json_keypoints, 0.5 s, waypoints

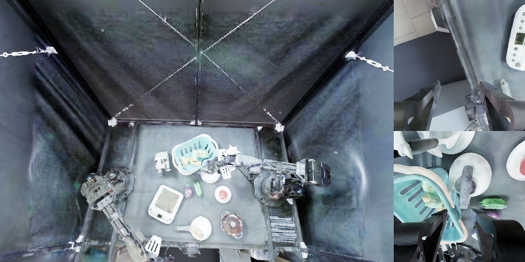R 84 -113 179, 13 39 -91, -96 -17 -21, 33. L -327 189 160, 3 2 -100, 94 -33 2, 48. Camera -215 2 1232, 44 0 -90, 3 -100 2
{"right": {"points": [68.6, -159.9, 288.4, 109.4, -108.9, 184.4, 58.6, -117.8, 173.4]}, "left": {"points": [-329.9, 186.6, 280.1, -294.9, 177.7, 160.8, -358.6, 200.2, 159.6]}}

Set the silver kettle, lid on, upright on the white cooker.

{"right": {"points": [68.5, -155.7, 226.4, 107.3, -103.6, 122.3, 57.1, -111.6, 112.4]}, "left": {"points": [-329.1, 188.5, 286.3, -295.0, 177.8, 166.9, -358.8, 200.5, 165.8]}}
